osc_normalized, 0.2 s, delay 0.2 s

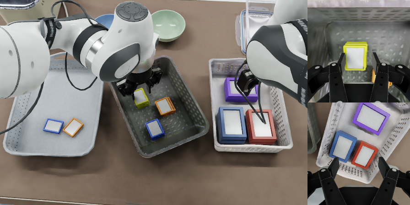R 453 -237 170, 0 -1 -100, 47 -88 0, 77. L 489 82 43, 1 -1 -100, 47 -88 1, 51. Camera 11 -2 858, 48 4 -88, 8 -100 -1

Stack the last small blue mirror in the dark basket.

[0.000, 0.000, 0.000, 0.000, 0.000, 0.000, -0.76, -0.071, 0.161, 0.085, 0.005, -0.009, 0.146, -0.29]
